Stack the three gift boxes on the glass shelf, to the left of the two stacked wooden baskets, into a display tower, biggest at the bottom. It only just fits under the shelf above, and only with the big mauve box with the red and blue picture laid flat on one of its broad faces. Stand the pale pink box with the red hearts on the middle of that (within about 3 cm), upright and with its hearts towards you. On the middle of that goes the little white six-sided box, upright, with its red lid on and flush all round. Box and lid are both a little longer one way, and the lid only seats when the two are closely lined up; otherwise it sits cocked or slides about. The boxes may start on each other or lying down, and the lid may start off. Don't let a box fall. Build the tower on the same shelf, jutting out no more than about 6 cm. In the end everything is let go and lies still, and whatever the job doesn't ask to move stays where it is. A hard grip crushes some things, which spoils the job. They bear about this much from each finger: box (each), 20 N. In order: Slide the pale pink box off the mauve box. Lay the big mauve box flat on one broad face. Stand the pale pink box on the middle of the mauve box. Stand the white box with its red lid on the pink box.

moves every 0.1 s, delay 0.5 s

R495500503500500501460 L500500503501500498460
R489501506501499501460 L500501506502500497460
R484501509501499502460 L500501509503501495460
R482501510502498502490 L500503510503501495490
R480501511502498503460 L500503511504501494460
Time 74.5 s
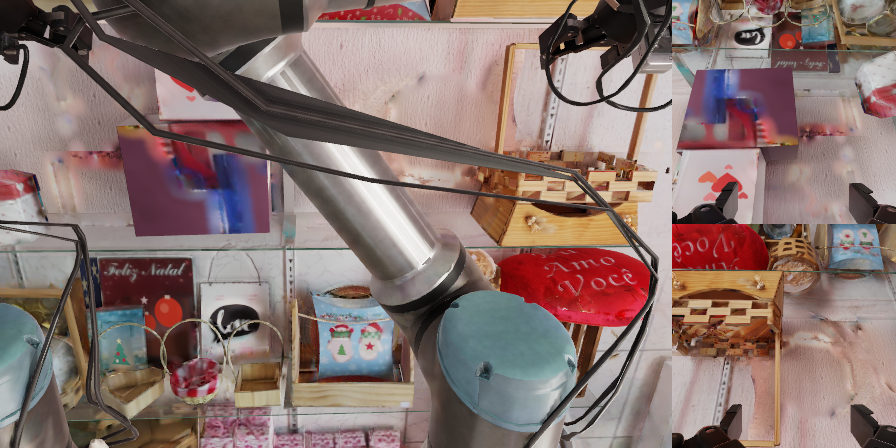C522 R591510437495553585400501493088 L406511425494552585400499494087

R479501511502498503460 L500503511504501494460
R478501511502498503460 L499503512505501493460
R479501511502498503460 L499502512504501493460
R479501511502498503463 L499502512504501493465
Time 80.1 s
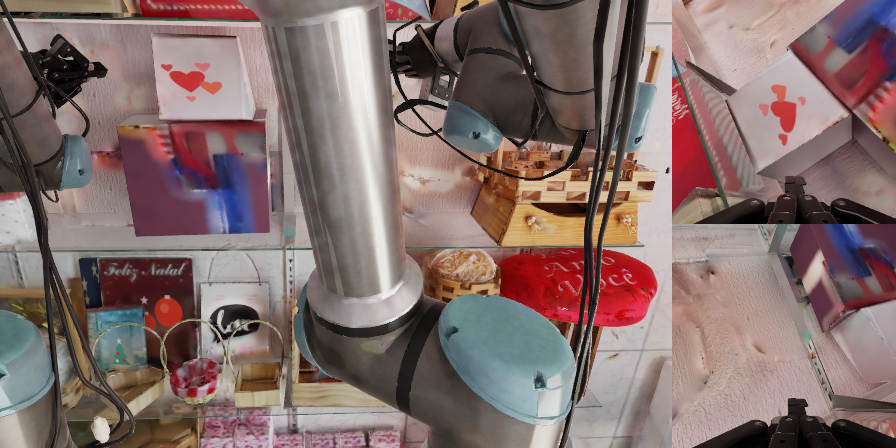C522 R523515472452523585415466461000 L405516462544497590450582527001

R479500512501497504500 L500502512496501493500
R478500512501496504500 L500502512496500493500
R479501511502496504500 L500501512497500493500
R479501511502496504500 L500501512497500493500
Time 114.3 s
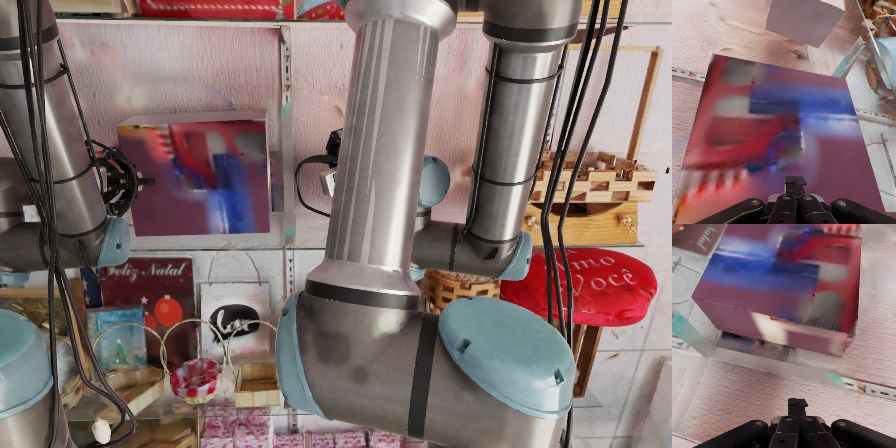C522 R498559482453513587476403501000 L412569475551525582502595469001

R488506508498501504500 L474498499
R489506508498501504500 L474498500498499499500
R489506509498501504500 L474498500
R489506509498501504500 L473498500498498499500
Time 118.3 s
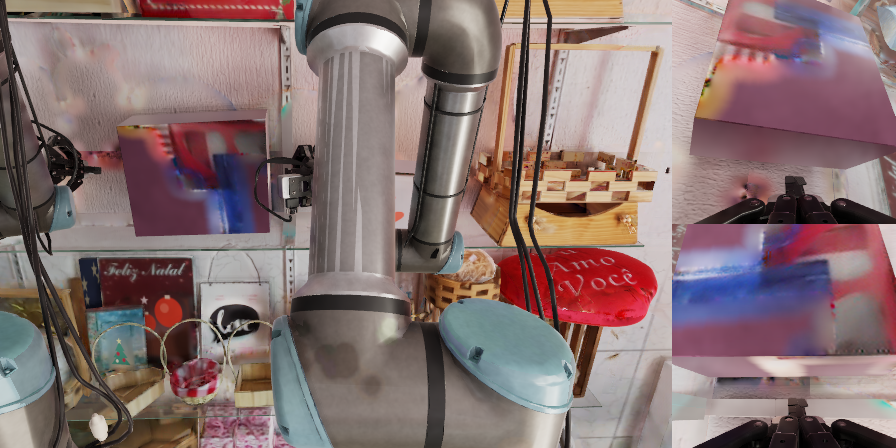C522 R480570498453513587497401513000 L382568488548530582507592462001

L499500503
L499500502
hold
hold
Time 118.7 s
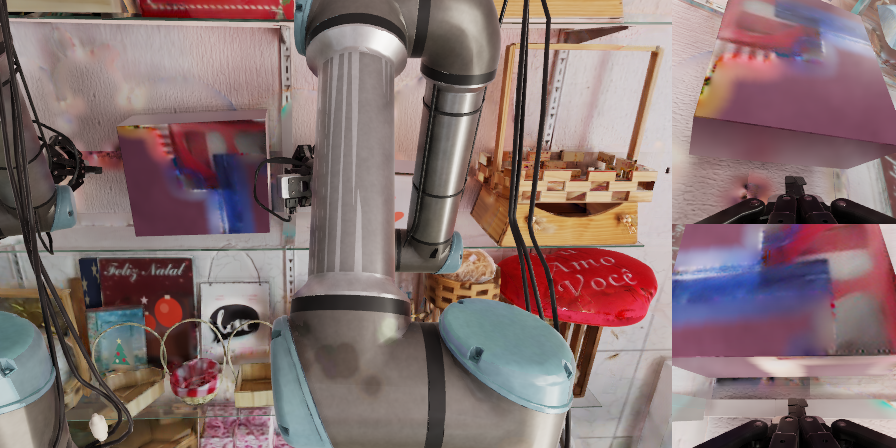C522 R480571498453513587498401513000 L382568488548530582507592462001

hold
hold
hold
hold
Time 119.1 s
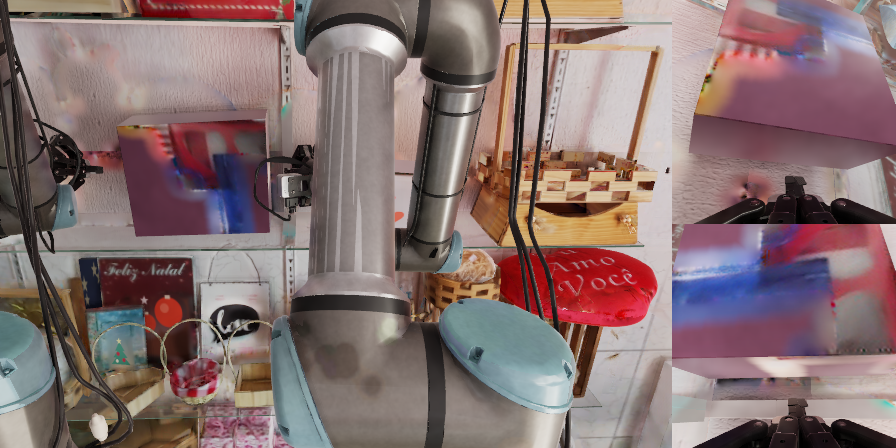C522 R479571499453513587498401514000 L382568489548530582508592461001

R496501504 L503502504
R492501509 L506504509
R488502513 L510505514
R486502514 L512505516
R488502512 L510504514
R488502512 L510504513
R488502511 L509504513
R488502511 L509504512
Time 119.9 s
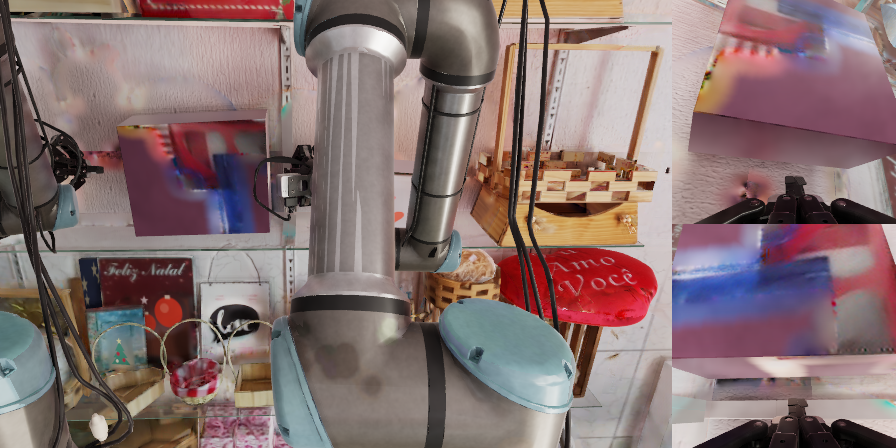C522 R479571500453513587498401514000 L382569490548531582508592461001

R488502511 L509504512
R489502510 L509504511
R490502509 L508503511
R491501508 L508503510
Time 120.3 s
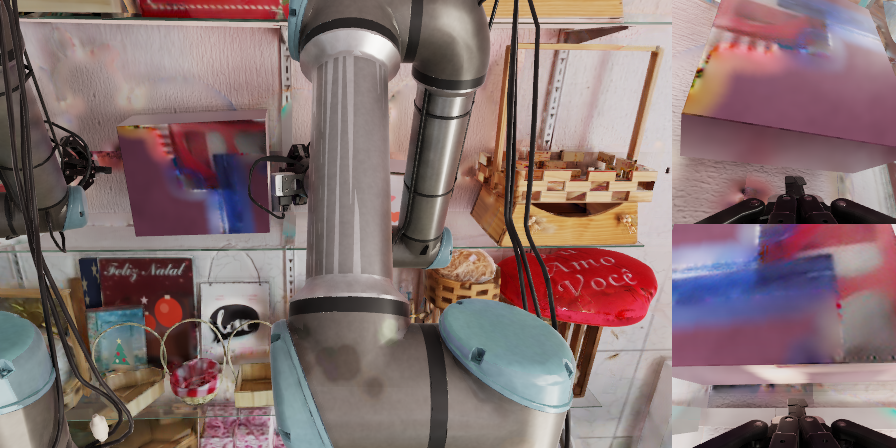C522 R476571503453513587498401514000 L384570494548531582508592461001

R491501507 L507502508
R492501506 L507502507
R492501505 L507502506
R492501504 L507501505
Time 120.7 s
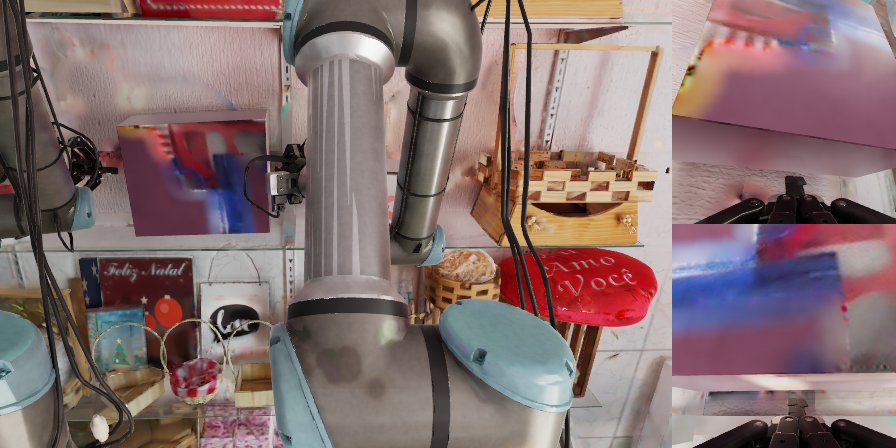C522 R473572506453513587498401514000 L386571497548531582508592461001

R493501503 L506501505
R493500503 L506501504
R494500503 L505501504
R494500503 L505501503
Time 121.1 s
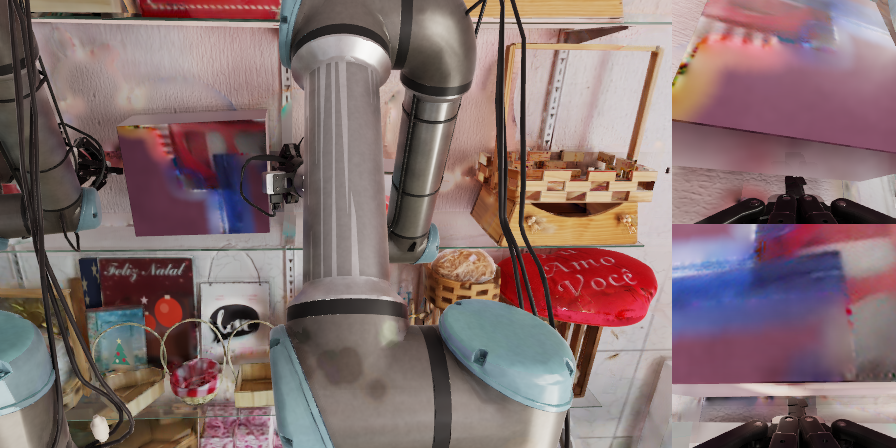C522 R471572507453513587498401514000 L388572499548531582508592461001

R495500502 L505501503
R495500502 L504500503
R495501502 L504500503
R495501502 L504500502
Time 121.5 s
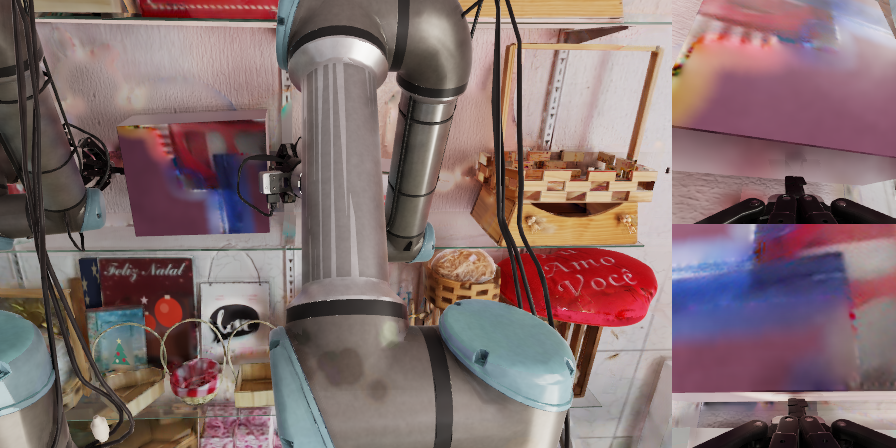C522 R470572508453513587498401514000 L389572500548531582508592461001

R496501502 L504500502
R496500502 L504501502
R496500502 L504501502
R496500502 L504501503
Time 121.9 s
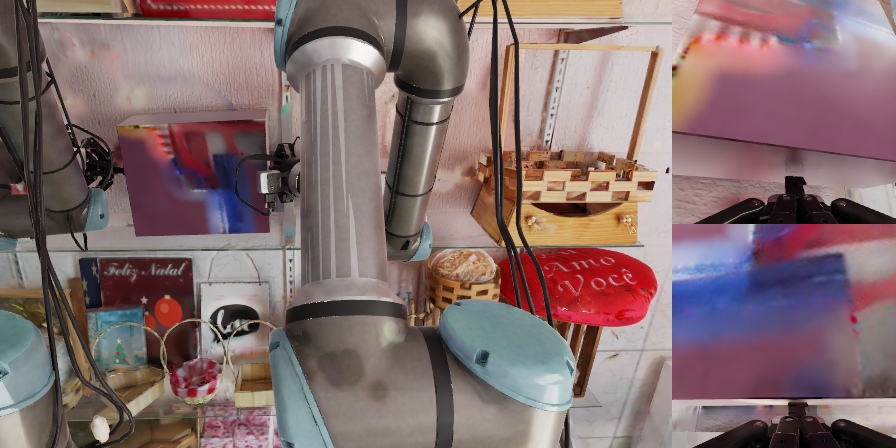C522 R468572509453513587498401514000 L390572501548531582508592461001

R495500501 L504501503
R496500501 L504500503
R496500501 L503500502
R497500501 L502500501
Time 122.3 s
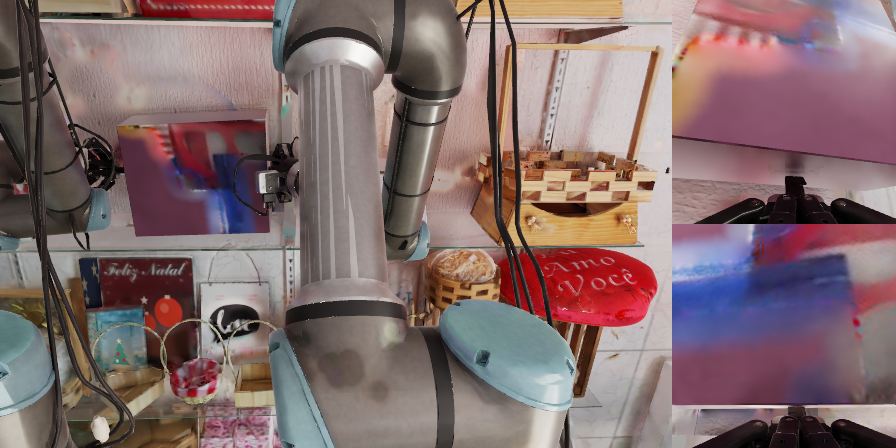C522 R468572509453513587498401514000 L391572501548531582508592461001

R498500500
hold
hold
hold
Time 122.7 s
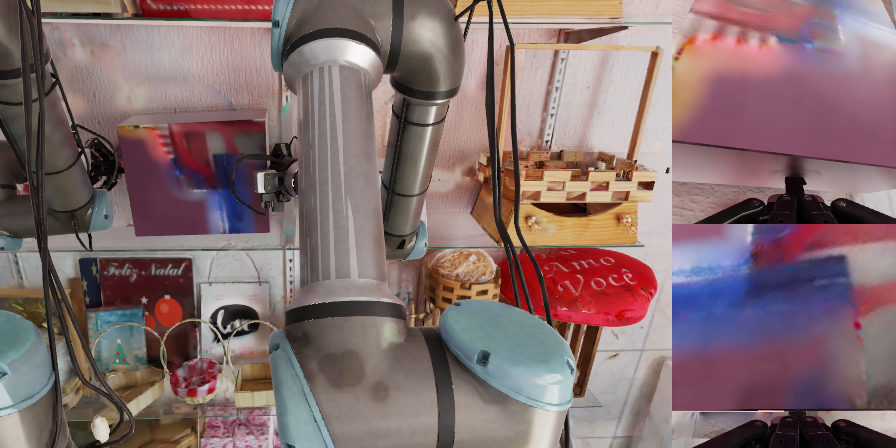C522 R467572510453513587498401514000 L392573502548531582508592461001

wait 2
R498494499 L501494500
R498488499 L501488500
R498489499 L501488500
R498489499 L502488500
R498493499 L502491500
R498495499 L502494500
R498497499 L501496499
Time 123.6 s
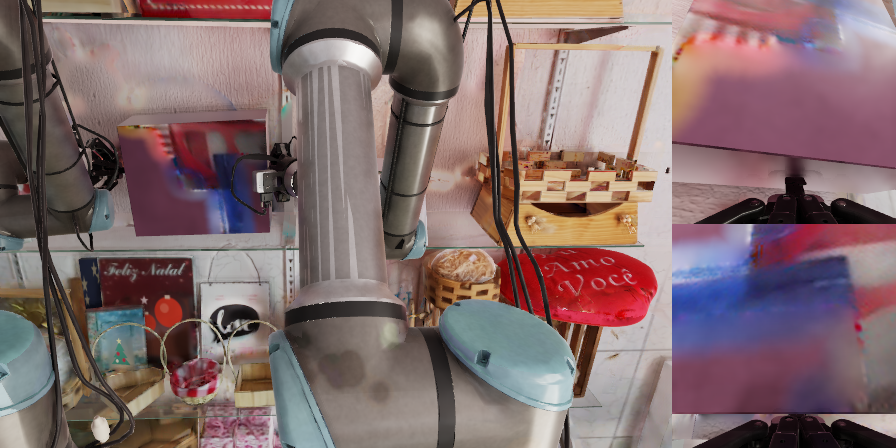C522 R467572510453514587498401514000 L392573502548531582508592461001

R498497499 L501497499
R498497499 L501497499
R498497498 L501497499
R499496493497499500500 L502496494497501500500
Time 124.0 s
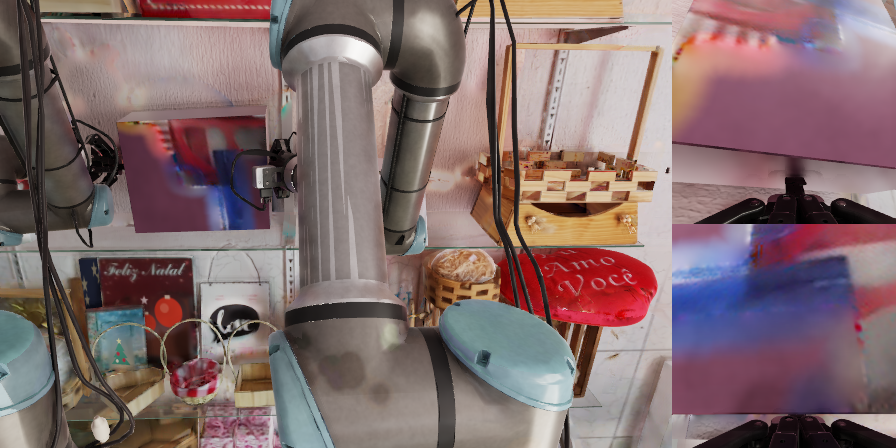C522 R467570510453514587498401514000 L392571502547531582508592461001

R499495487493500500500 L503495488493501500500
R500496484492500500500 L503494486492501500500
R500495481488500500500 L503494484489501500500
R500495480486500499500 L503494484486501499500
R500495480484500499500 L503494484484501499500
R500495480483501499500 L503494484482502499500
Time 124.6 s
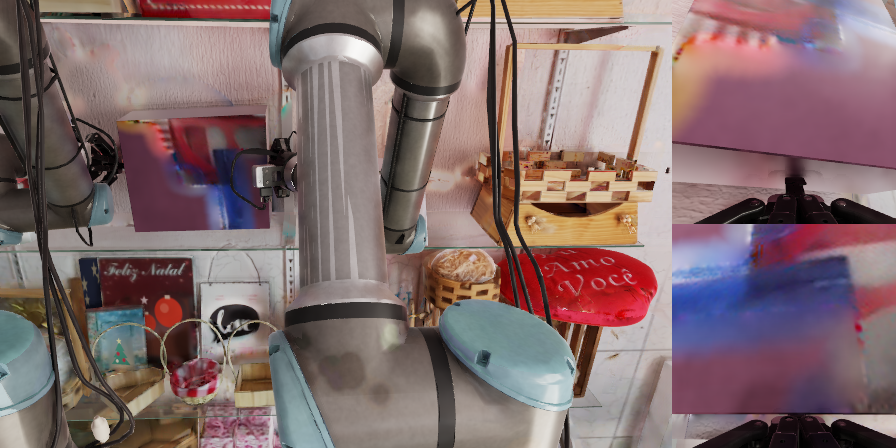C522 R467570509453515587498401516000 L392570502548532582508591460001

R500496480482501499500 L503495484481502499500
R500496480481501499500 L503496484481502499500
R500497480481501499500 L503497485481502498500
R500498481481501499500 L503497486481502498500
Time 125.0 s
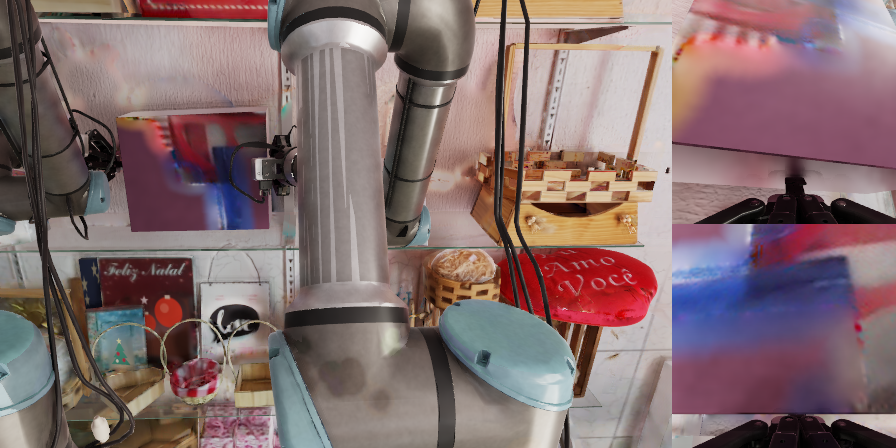C522 R467569505454524586498403526000 L393569498548540578508587451001

R500499482481501499500 L503498487482502498500
R500500482481501499500 L503499488482502498500
R500501483481501499500 L503501489482502499500
R500502484481500498500 L503502489482502499500
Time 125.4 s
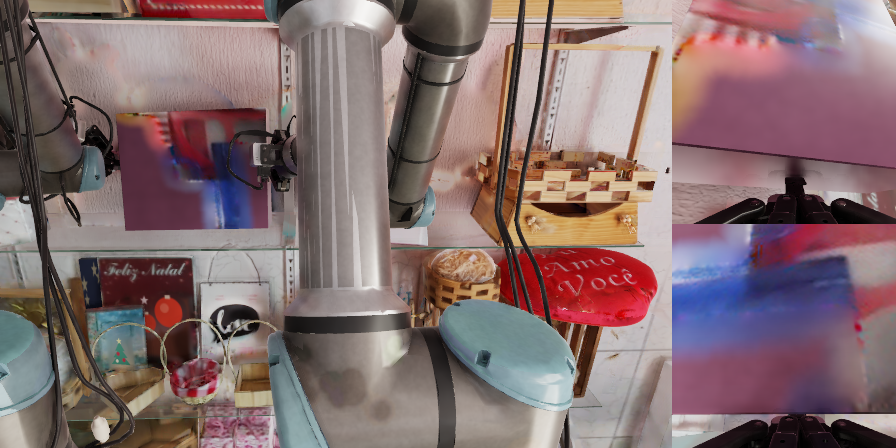C522 R468568501455537581497409540000 L393568495550551570509578437001

R500502485482500499500 L503503489482502499500
R500502487482500499500 L503503489482501499500
R500503487482500499500 L503504489481501499500
R500504488481500499500 L503505490481501499500
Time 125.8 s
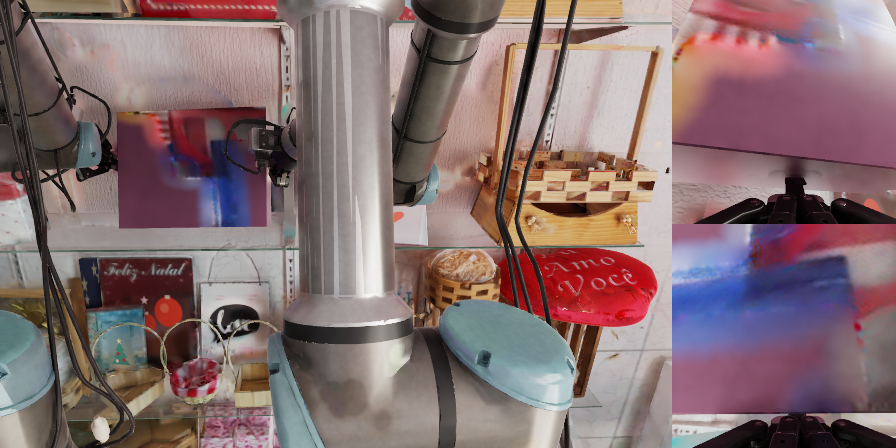C522 R468569497457551575497416555000 L393569492551560561509567426001

R500505489481500499500 L503505490481501499500
R501506489481500499500 L503506491481501499500
R501509490481500499500 L504508491481501498500
R501511491481500499500 L504511492481500498500
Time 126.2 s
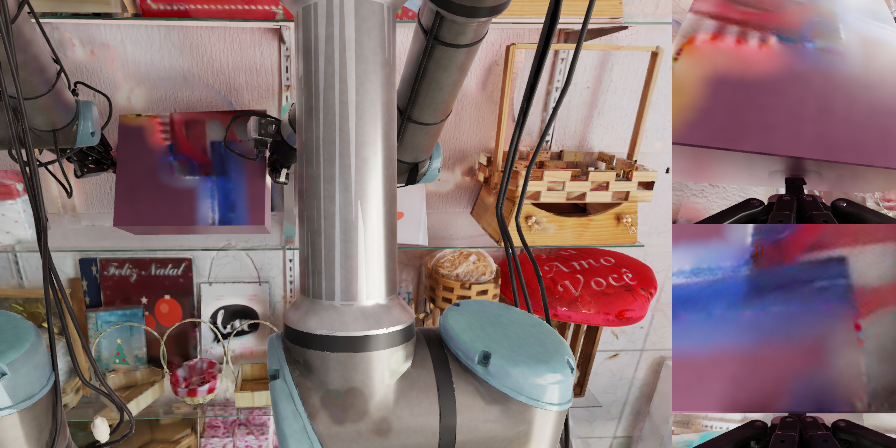C522 R469570494458562566496426567000 L394570489553569550509554417001

R501514493482500500500 L504516493482500499500
R501517494484500500500 L503520494484500499500
R500519496486500500500 L503522496486500499500
R500518497489500500500 L503519497489500499500
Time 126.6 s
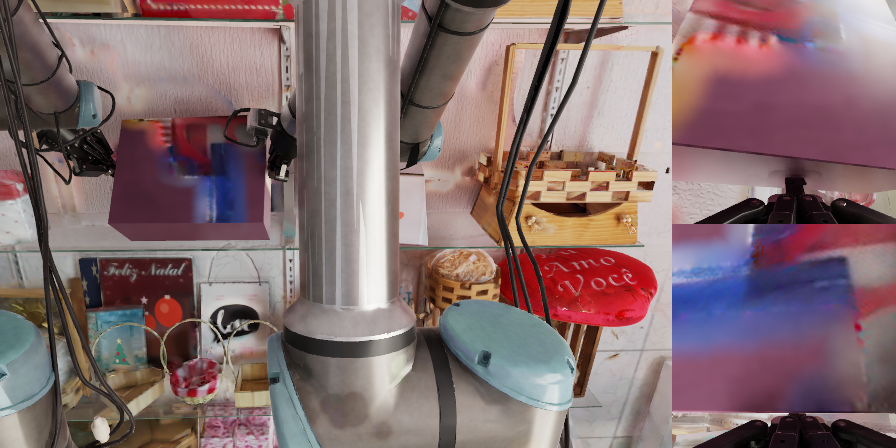C522 R469572492459573555495438578000 L394572487553575539509540409001

R500519498492499500500 L502519498492500499500
R499520499495499500500 L502519499495500499500
R499520499 L502520499497500500500
R499521499 L502521499
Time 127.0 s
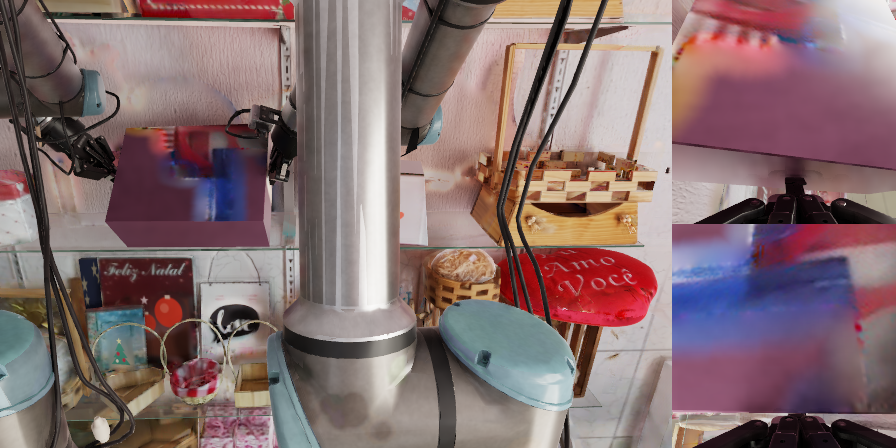C522 R470576490460581543495451587000 L395577486554580526510525404001

R499517500 L502517499
R499516500 L502517500
R499515502 L502516501
R499514503 L502515503
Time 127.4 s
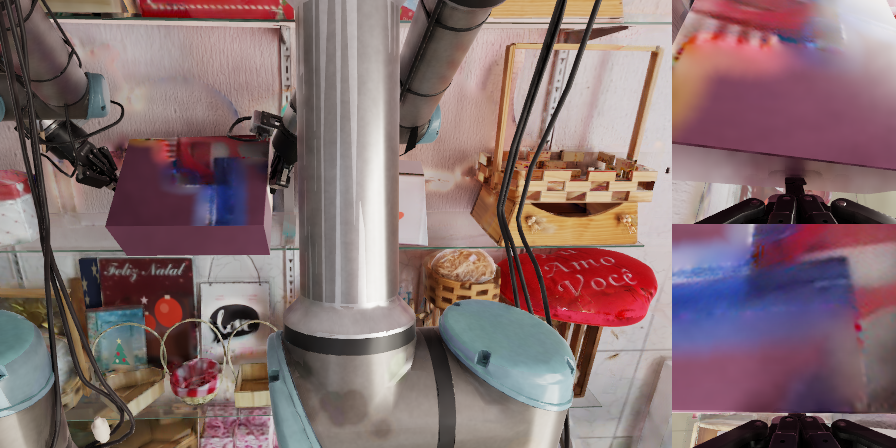C522 R470581490460583538494456590000 L395581485555581522510520403001

R498513503 L501515503
R498512503 L501514503
R498511503 L501513503
R498510503 L502511503
